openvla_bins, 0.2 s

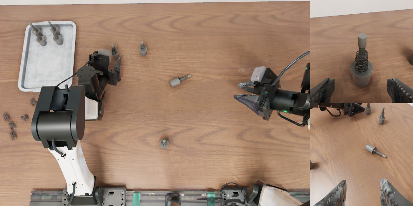R 239 -30 718, -76 -21 62, 47 -83 30, 36. L -162 -159 944, 24 -77 60, 97 23 -10, 53. Camera 888, -2 -32 -95

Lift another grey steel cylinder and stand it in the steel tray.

128 128 128 128 128 128 95 132 119 140 128 128 128 141
